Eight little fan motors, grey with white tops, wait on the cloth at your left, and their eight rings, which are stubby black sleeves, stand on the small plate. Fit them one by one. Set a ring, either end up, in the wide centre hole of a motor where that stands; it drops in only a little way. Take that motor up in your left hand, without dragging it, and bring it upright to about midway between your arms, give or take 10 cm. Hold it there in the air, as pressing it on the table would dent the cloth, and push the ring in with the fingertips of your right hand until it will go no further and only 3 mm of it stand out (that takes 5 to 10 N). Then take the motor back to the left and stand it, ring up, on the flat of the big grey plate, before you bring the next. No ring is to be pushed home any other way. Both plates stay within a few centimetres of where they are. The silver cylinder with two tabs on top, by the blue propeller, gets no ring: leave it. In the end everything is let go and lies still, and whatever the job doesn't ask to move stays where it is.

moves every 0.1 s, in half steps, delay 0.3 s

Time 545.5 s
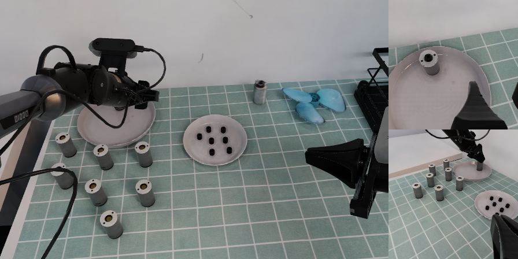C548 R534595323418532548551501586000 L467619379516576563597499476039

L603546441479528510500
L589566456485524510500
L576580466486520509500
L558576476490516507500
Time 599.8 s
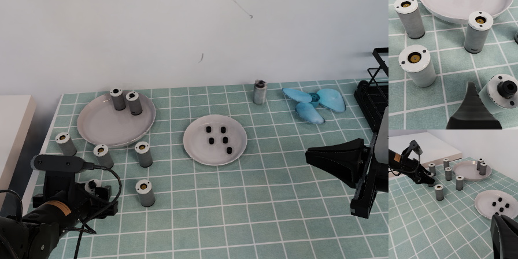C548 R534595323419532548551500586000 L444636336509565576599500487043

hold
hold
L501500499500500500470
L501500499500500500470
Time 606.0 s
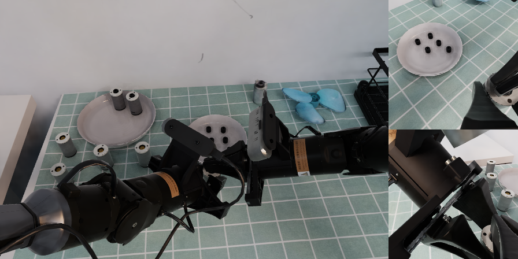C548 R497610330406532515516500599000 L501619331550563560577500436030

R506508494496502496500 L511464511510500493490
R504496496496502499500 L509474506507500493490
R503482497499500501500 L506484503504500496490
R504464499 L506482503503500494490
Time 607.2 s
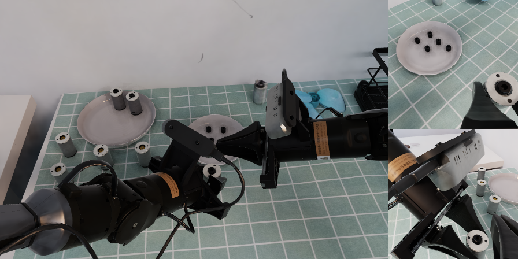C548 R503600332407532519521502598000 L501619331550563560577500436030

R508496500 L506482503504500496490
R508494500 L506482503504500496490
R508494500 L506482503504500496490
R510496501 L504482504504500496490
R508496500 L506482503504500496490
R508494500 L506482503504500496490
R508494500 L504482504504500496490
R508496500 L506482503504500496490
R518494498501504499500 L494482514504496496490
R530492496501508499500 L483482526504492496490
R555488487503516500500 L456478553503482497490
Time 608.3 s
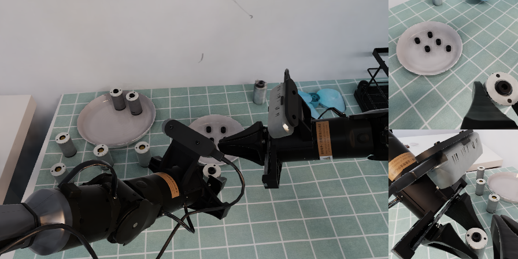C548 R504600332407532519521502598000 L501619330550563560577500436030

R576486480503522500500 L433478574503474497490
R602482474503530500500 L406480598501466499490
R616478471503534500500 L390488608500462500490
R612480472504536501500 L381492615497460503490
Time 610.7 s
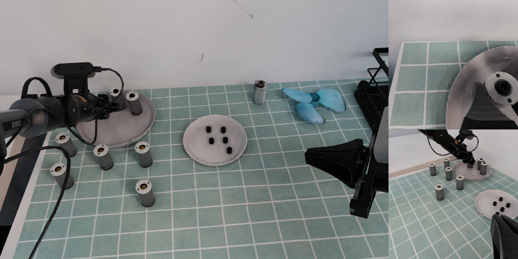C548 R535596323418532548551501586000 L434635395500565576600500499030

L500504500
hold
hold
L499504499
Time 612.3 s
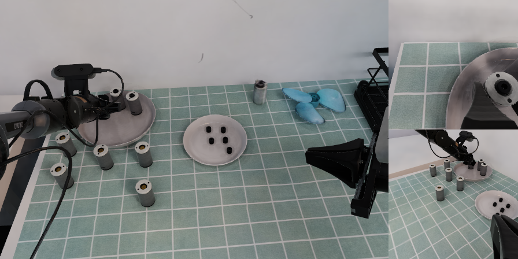C548 R534595323418532548551501586000 L434636396500564577600500500030

L499504496499500499505
L499506496
L500506494
L500506494
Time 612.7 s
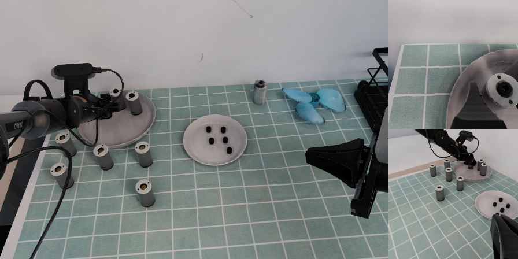C548 R534595323418532548551501586000 L434635396500563577600500500038

L500506494
L499498490
L500490486
L500468472
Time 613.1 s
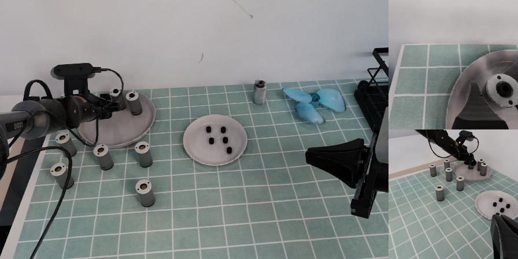C548 R534595323418532548551501586000 L434635396500563577600499501038

L500446460
L510430450496502501500
L518424445494504500500
L546440445487510501500
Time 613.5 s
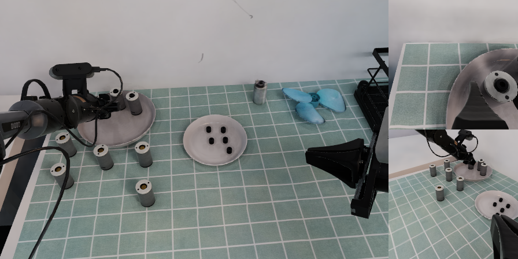C548 R534595323418532548551501586000 L434631393500564577600499500038

L573458446482516502500
L613484448475524503500
L635500451469530503500
L648506455468532504500
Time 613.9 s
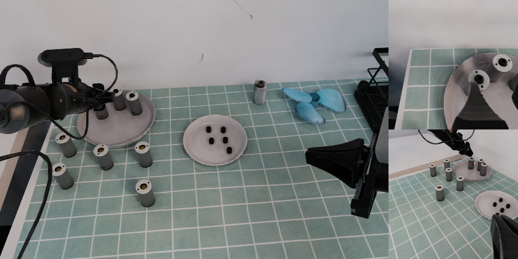C548 R534595323418532548551501586000 L439620386503565576600500496038

L651504458468534507500
L647514459469532509505
L643524458468532510505
L630538460473530510500
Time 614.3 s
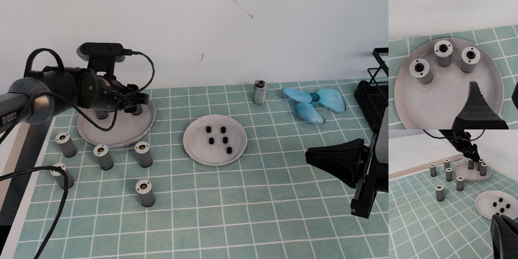C548 R534595323418532548551501586000 L459619381513575565598499482038

L621544462477528509500
L602556468484524507500
L589562473490520507500
L566560478494516506500
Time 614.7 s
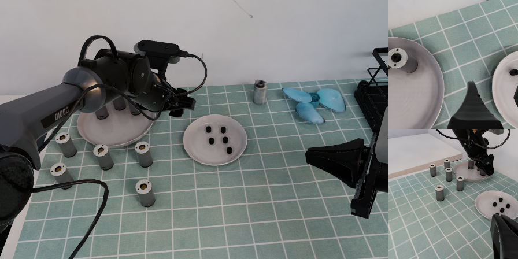C548 R534595323418532548551501586000 L485622375521584550593499463042

L552552484497514503500
L532534493499508501500
L520522497
L513510499
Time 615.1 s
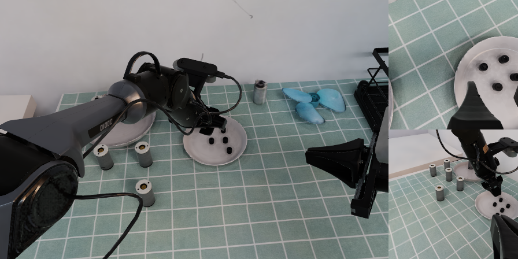C548 R534595323418532548551501586000 L497631371523587544589499455042

L507504499
L504500499
L504500499
L504500499
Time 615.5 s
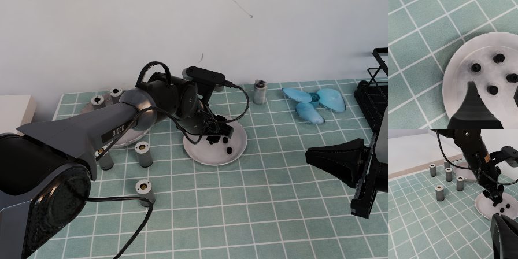C548 R534595323418532548551501586000 L500635371524587544588499453042

L504500499
L503502497
L503502497
L503502497
L503502497
L503502497
L503502497
L503502497
L503502497
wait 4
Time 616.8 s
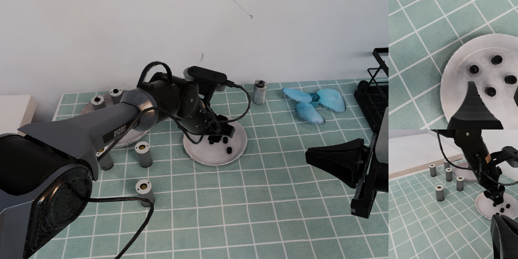C548 R534595323418532548551501586000 L500635371524587544588499452042

L501508496500502500490
L506516494500502500490
L507520493500504500483
L507524493499504501488
L504524493499502501494
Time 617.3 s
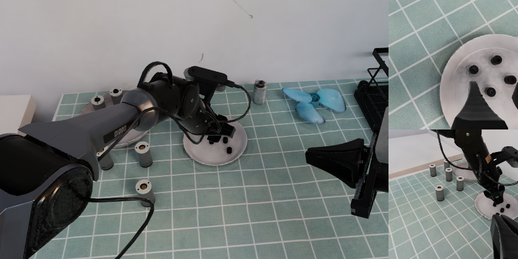C548 R534595323418532548551501586000 L501635371525586544588499452036

L501522496
L500518497
L497516497
L497514497
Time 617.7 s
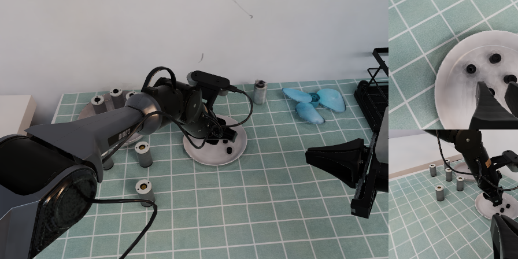C548 R534595323418532548551501586000 L502637371525587543587500451022

L497514497
L497512497
L494510497
L496510496
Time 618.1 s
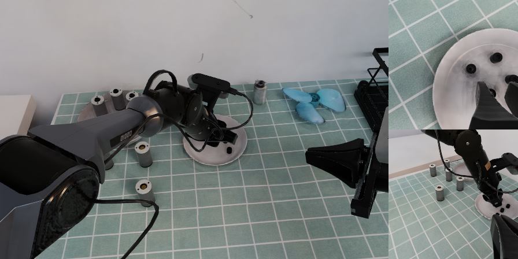C548 R534595323418532548551501586000 L502639371525587544587500451022

L497508497
L496506499
L496506499
L497506497
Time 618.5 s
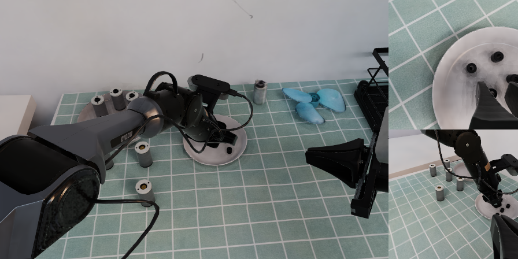C548 R534595323418532548551501586000 L502640370525587543587500451022

L496506499
L496506499
L497506497
L496506499
L496506499
L496506499
L496506499
L496506499
L496506499
L497504500
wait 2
L497504500
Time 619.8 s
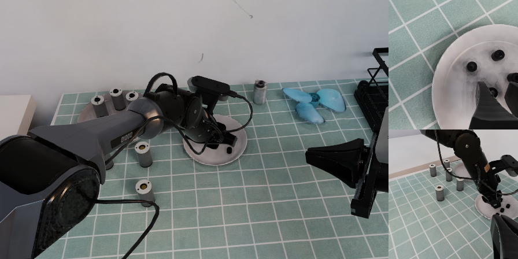C548 R534595323418532548551501586000 L502640370525587543587500451022

L497510500
L497508500500500500485
L497506500500500500485
L497504500500500500493
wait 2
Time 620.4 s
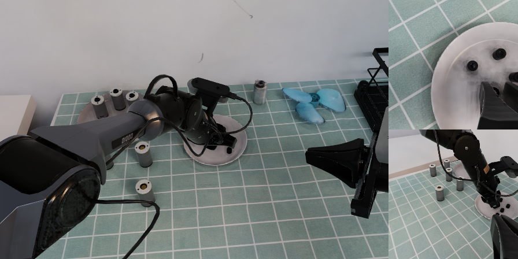C548 R534595323418532548551501586000 L502641370525587543587500451011

hold
L497502500499498501504
hold
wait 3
L499494499
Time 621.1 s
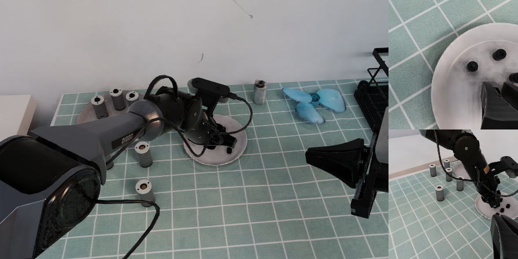C548 R534595323418532548551501586000 L502641370525586544587500451011

L499484499
L499460499
L500438500
L499414496
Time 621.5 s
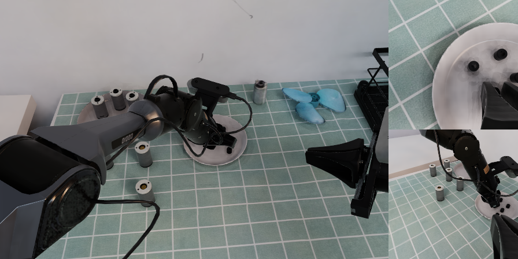C548 R534595323418532548551501586000 L501641370524587543587500451011

L496396493
L480404475504500496500
L467420456
L446448430503498497500
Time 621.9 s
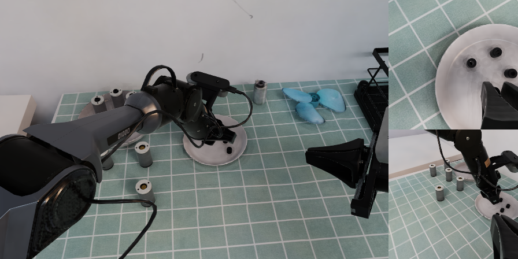C548 R534595323418532548551501586000 L501633369523588541587500451011

L433470414
L427480409504494496500
L426482407504494496500
L430482409506492494500
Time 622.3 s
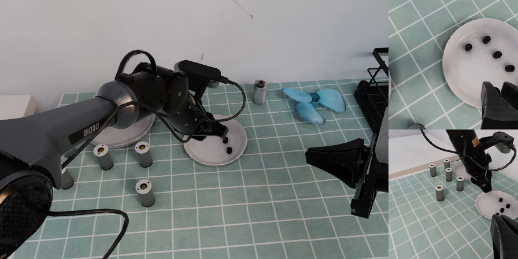C548 R534595323418532548551501586000 L494625360523588541587500451011

L430482411507492496500
L442486425507492496500
L452492441506494494500
L469494466506496497500
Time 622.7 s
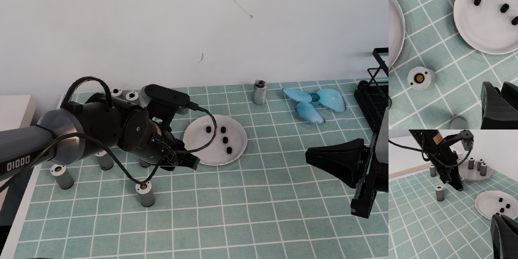C548 R534595323418532548551501586000 L482624343521589541589500454011

L483496483506498497500
L493492496506498497500
L499490501506498497500
L499488504506498497500
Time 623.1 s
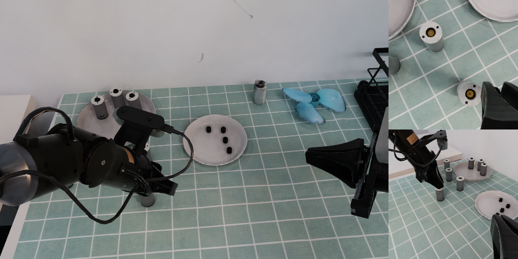C548 R534595323418532548551501586000 L474625333520588542590500456011

L499488504506498497500
L500488503504500496500
L500488503504500496500
L500488503
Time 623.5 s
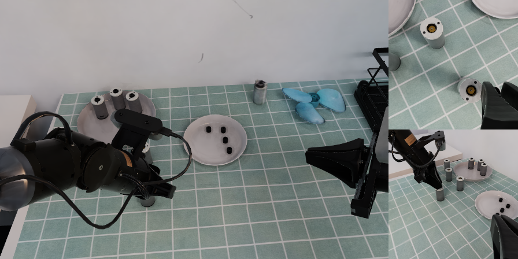C548 R534595323418532548551501586000 L473625333520588543590500457011

L500488503
L500488503
L501488504
L501488504
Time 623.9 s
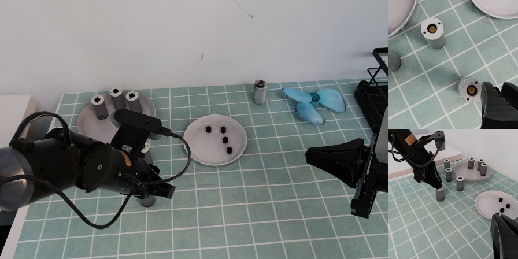C548 R534595323418532548551501586000 L473625333520588543590500457011

L501488504506498497500
L501488504
L492494506506496497500
L482500510504494496500
L477504511503492497500
L477504511504492499500
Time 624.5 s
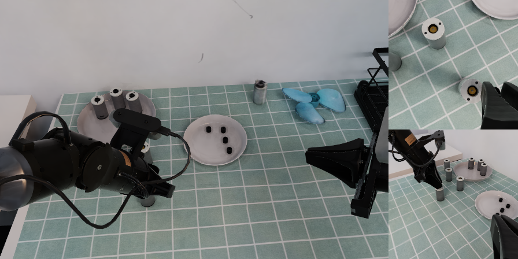C548 R534595323418532548551501586000 L473625333520588543590500457011

L486506509503494497500
L490508504503496497500
L494508503
L497508503
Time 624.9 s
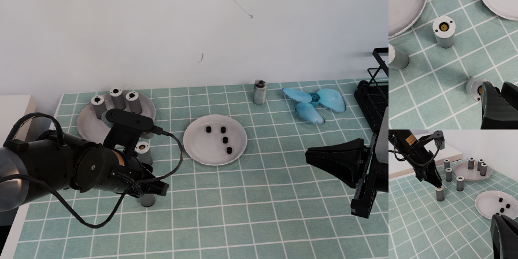C548 R534595323418532548551501586000 L470626334519587545592500461011

L500506503
L500504503
hold
hold
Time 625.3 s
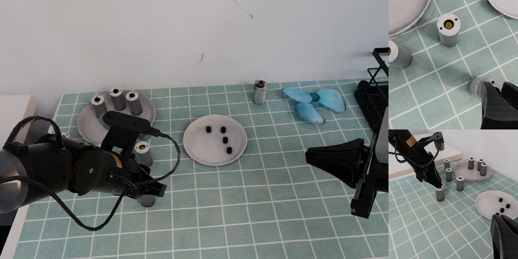C548 R534595323418532548551501586000 L469627334519587545592500461011

hold
hold
hold
hold
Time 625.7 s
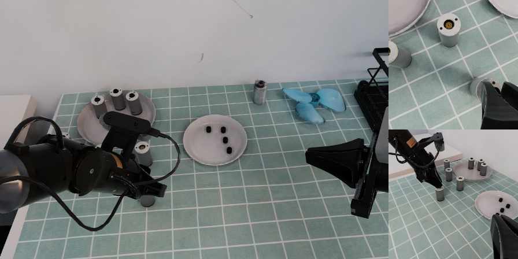C548 R534595323418532548551501586000 L469627334519587546592500461011

L499506501
L499512499499498501500
L499512499
L500508500
